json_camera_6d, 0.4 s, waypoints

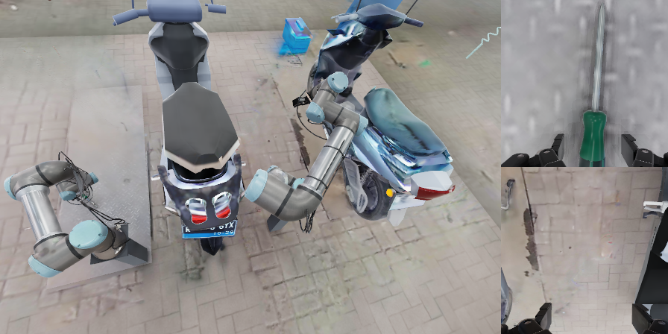R 266 -317 1128, -21 0 98, -97 14 -21, 88. L -1269 212 1669, -13 49 87, -50 72 -48, 66. Camera 1728, 13 -49 -86
{"right": {"position": [0.266, -0.317, 1.128], "rotation": [0.135, 0.990, 0.026, -0.968, 0.138, -0.212], "gripper": 0.088}, "left": {"position": [-1.269, 0.212, 1.669], "rotation": [0.855, 0.495, -0.153, -0.502, 0.720, -0.478], "gripper": 0.066}}

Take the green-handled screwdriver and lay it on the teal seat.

{"right": {"position": [0.266, -0.317, 1.128], "rotation": [0.135, 0.990, 0.026, -0.968, 0.138, -0.212], "gripper": 0.088}, "left": {"position": [-1.322, 0.169, 1.663], "rotation": [0.824, 0.535, -0.187, -0.554, 0.689, -0.467], "gripper": 0.066}}
